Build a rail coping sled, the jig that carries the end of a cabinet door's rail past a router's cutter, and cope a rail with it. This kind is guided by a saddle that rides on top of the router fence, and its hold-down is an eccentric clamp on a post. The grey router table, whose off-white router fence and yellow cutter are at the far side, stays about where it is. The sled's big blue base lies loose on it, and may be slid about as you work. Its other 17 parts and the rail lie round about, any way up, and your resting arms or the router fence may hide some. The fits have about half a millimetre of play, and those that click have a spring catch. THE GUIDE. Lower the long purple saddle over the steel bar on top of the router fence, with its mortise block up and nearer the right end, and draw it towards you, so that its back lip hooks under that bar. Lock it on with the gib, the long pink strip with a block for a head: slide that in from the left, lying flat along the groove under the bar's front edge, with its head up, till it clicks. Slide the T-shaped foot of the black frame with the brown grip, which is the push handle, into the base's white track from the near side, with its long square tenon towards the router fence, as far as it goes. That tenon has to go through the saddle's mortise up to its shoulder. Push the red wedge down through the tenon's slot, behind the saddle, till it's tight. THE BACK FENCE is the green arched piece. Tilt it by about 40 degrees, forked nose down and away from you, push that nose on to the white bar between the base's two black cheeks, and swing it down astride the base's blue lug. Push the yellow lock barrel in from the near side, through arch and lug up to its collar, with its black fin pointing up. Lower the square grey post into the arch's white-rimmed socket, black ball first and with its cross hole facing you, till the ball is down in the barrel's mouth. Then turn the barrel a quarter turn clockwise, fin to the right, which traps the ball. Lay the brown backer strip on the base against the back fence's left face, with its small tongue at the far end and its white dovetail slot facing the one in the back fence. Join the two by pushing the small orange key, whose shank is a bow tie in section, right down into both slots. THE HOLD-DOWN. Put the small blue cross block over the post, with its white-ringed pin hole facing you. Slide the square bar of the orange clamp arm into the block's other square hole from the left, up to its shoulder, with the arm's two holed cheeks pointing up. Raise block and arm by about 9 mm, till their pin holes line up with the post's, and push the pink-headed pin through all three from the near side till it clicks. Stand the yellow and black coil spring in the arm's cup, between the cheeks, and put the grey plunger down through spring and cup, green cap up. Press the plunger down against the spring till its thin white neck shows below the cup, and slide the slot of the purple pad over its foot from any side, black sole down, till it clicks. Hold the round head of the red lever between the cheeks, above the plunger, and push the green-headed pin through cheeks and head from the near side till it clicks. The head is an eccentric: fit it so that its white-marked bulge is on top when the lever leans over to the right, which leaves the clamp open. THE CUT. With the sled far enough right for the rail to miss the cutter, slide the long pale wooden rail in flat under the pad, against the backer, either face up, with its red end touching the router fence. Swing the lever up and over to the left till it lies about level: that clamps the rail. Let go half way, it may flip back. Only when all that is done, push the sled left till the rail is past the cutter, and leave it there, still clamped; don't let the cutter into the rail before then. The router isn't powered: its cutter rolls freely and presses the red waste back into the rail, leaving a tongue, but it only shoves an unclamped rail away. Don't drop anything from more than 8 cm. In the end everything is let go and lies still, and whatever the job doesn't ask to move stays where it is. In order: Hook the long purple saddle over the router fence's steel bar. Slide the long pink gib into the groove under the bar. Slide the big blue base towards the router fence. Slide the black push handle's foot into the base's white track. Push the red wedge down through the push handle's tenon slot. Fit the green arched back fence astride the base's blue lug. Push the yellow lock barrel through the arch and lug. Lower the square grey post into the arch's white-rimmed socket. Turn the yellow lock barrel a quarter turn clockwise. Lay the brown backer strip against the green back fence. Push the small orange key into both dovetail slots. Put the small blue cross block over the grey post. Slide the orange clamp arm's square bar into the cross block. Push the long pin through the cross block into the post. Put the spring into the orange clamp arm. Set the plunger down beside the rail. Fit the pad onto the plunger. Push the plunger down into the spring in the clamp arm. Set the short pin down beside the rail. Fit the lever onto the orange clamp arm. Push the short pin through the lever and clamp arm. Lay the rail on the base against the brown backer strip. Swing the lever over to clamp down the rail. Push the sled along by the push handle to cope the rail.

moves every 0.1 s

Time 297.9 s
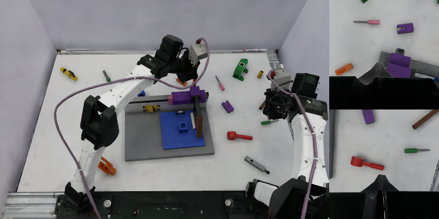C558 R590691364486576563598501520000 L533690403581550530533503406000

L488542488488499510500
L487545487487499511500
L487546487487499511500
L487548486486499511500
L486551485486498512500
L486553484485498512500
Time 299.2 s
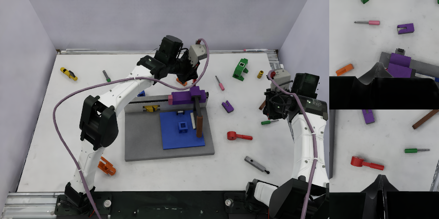C558 R590691364486576563598501520000 L533690403582549530533504406000

L481566480481498516500
L481567480481498516500
L480569479480498517500
L480569479480498517500
L480569480480498517500
L480569480480497517500
L480569479480498517500
L480569480480498517500
L479569480480497517500
L480569480480497517500
L480569479480498517500
L480569480480498517500
L479569480480497517500
L480569480480497517500
L480569479480498517500
L480569480480498517500
L500500500500500500500
hold
L500502500
L499504499
R500503510500503499500 L493496497
R500505520500505498500 L488487495
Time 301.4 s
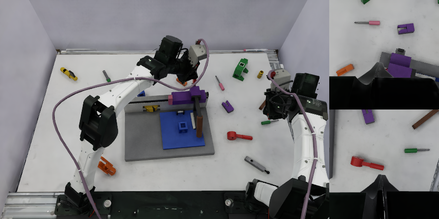C558 R590691364486576563598501520000 L533690403582549530533504406000

R501509534501509497540 L484479492
R501510545502512496540 L480472490
R504506544504513496540 L481468493
R506503548506515495530 L476467496502497499500
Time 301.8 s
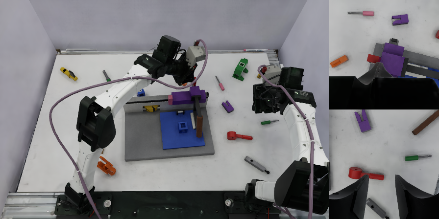C558 R588698374492579560599500513046 L529690399579555526532499405000

R507498551509517495526 L472466497504494498500
R506497557510517494516 L469468496505492498500
R506493545510514495500 L475473498505492498500
R507493546510515496500 L470477500505489499500
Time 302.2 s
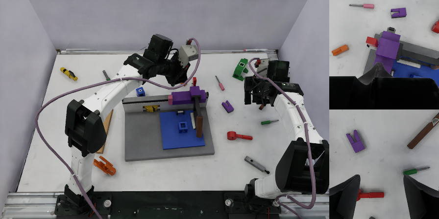C558 R588702385502578562600496502067 L521685395578555529535500406000

R507492547511516496500 L464482501504486500500
R505494555512516496500 L454487498502483501500
R503495544511513497500 L464481504504486499500
R504495543511513497500 L464478504505485498500
